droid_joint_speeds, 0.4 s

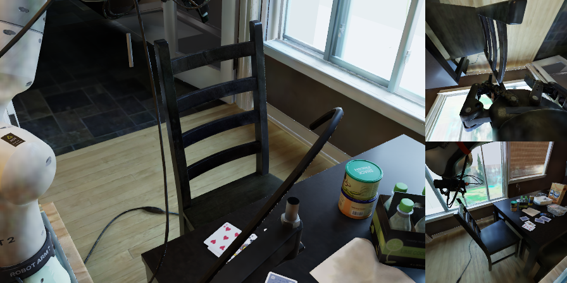R joints 28 30 10 -78 -21 132 51, 674 453 358, 43 10 -90, 3 99 13, 88. Camera 12 -609 738, 46 69 -56, 83 -56 0

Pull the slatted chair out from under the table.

[0.00, 0.01, 0.00, 0.01, -0.02, -0.01, 0.01, 0.00]
